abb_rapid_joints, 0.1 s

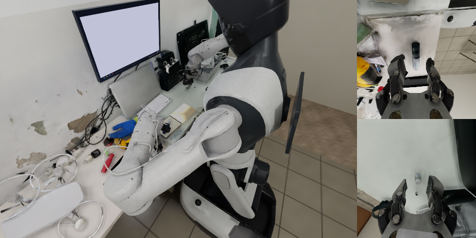R joints -141 41 114 -83 -3 -35 32, 454 -370 34, 11 18 -98, 87 -50 0, 52. L joints 22 -28 -7 -121 30 -33 -76, 293 239 14, 0 0 -100, -100 4 0, 51. Camera -45 530 747, 37 -57 -74, -83 -55 1
T_ROB_R: MoveAbsJ [-141.1,41.2,113.5,-83.3,-2.9,-34.8,32.3], vmax, fine, tool0;
T_ROB_R: g_MoveTo 51.5;
T_ROB_L: MoveAbsJ [22.5,-27.7,-7.1,-121.4,30.0,-32.7,-76.3], vmax, fine, tool0;
T_ROB_L: g_MoveTo 50.6;

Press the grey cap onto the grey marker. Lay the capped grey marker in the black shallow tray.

T_ROB_R: MoveAbsJ [-142.1,41.4,113.6,-82.8,-3.3,-34.5,31.7], vmax, fine, tool0;
T_ROB_R: g_MoveTo 50.4;
T_ROB_L: MoveAbsJ [20.6,-27.9,-4.4,-121.0,30.6,-32.2,-75.2], vmax, fine, tool0;
T_ROB_L: g_MoveTo 50.0;
